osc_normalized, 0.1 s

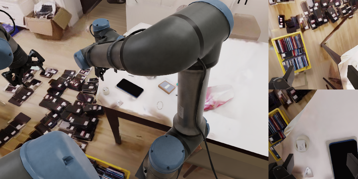R 457 -495 108, -3 4 -100, -27 -96 -3, 88. L 594 -200 290, 5 -14 -99, -5 -99 14, 87. Camera -10 -6 818, 33 -53 -78, -85 -52 -1

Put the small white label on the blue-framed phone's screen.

[0.000, 0.067, -0.046, -0.013, -0.011, 0.032, -1.00, 0.000, 0.000, 0.000, 0.000, 0.000, 0.000, -1.00]
